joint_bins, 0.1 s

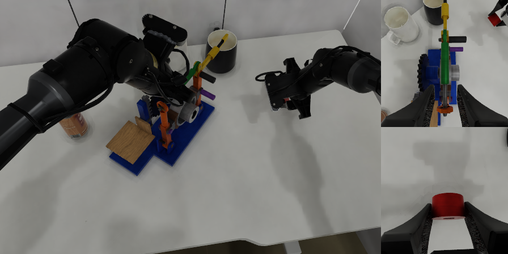R joints 2 117 -77 8 32 -102, 462 -261 55, 35 10 -93, 92 14 36, 42. L joints -38 104 -95 2 54 1, 384 24 228, 40 -30 -87, -62 -79 -1, 29. Camera 24 15 687, 50 -4 -86, -8 -100 0

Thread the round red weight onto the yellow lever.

128 127 130 142 129 129 0 128 128 128 128 128 128 75
